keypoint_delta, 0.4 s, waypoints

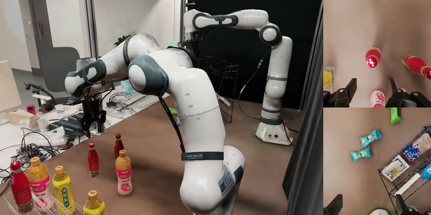R 232 319 1649, 17 98 -4, 47 -4 88, 88. L -315 515 1026, 0 100 2, 62 -2 78, 60. Camera 762, 0 35 94, 100 0 0

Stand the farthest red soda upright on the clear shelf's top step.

L477517514502502493499500496
